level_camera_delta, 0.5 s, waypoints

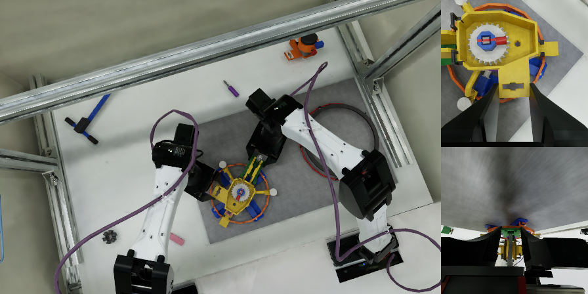R 116 909 139, -10 97 -23, 89 -2 -46, 44. L -18 853 41, 29 94 -17, -52 0 -85, 37. Camera 956, 0 98 19, 100 0 0

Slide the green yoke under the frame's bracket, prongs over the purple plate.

R498491498500503503456 L500500501501500500463
